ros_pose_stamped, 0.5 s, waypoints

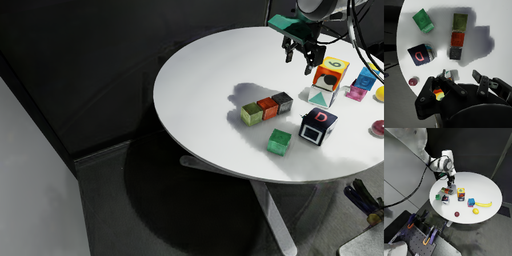R 665 -31 166, 0 -2 -100, 100 3 0, 83. Camera 149 559 649, 65 -25 -72, -43 -90 -7
pose: {position: {x: 0.6648, y: -0.0305, z: 0.1659}, orientation: {x: 0.695, y: 0.719, z: -0.007, w: 0.006}}
gripper: {position: 0.0826}

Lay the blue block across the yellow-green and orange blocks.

pose: {position: {x: 0.6139, y: -0.1640, z: 0.2229}, orientation: {x: 0.612, y: 0.791, z: -0.001, w: -0.002}}
gripper: {position: 0.0819}
